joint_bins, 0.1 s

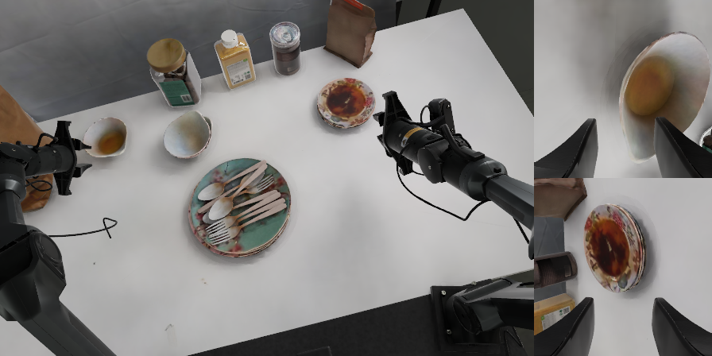R joints 21 84 -37 1 1 87, 373 -258 135, 74 9 -66, -66 -8 -75, 40. L joints 18 127 -105 -31 50 -32, 537 399 78, 49 -23 -84, 78 -32 54, 35. Camera -19 -13 838, 44 1 -90, -23 -97 -12

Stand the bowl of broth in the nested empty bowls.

128 128 128 128 128 128 103 126 134 124 128 126 127 91
